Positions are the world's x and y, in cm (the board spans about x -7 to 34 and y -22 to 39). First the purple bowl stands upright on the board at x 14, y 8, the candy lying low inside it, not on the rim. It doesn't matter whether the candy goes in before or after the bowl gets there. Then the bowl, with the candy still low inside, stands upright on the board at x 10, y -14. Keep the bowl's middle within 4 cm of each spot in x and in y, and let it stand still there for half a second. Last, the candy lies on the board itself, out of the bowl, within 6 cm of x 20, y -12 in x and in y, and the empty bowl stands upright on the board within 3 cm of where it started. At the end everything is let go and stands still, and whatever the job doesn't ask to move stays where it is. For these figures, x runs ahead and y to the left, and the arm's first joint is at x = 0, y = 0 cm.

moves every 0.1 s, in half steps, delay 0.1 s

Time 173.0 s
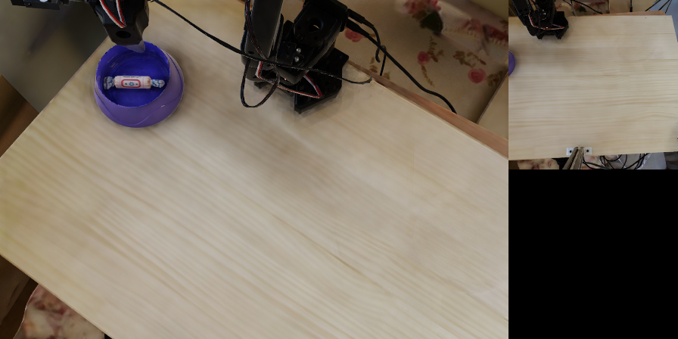C574 R466637333501600502500502400029

R493482453501502504500
R497500445
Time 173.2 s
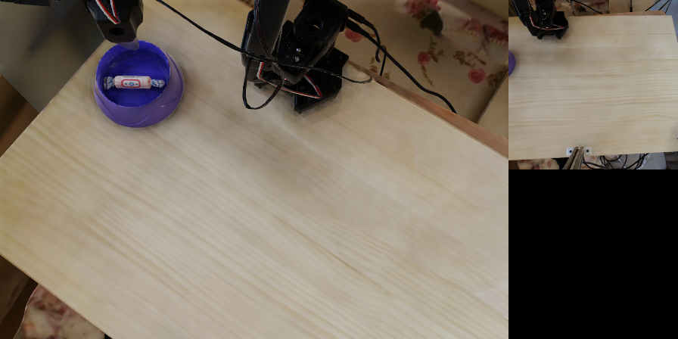C574 R465636329500600502500502400029

R499508448
R500508470
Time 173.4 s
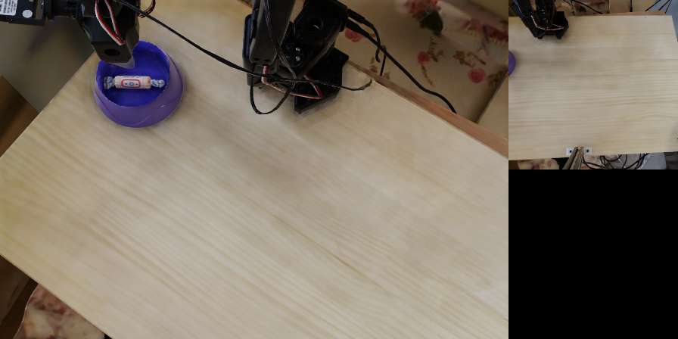C574 R465636323501600502500502400029

R499502491
hold
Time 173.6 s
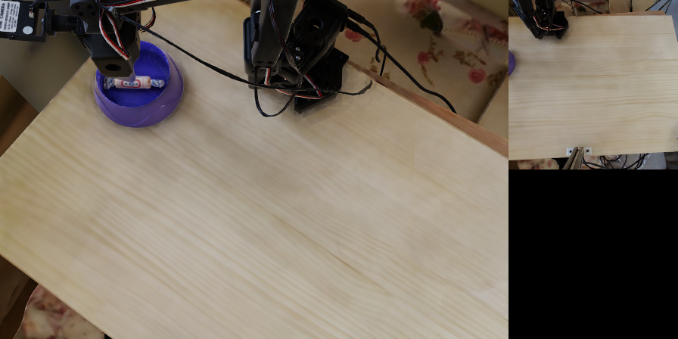C574 R465636322500600502501502400029

hold
R496514498500508503500
R492528499501514502500
